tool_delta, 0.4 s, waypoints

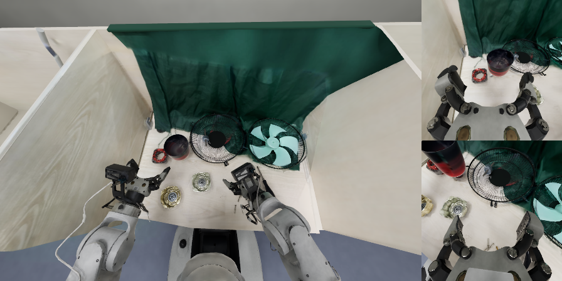R 94 554 114, -42 52 74, 87 0 49, 120. L -228 471 129, 17 26 95, 98 0 -18, 120. Camera 676, -2 90 43, 100 2 0

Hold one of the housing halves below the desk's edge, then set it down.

R477439510512501493500
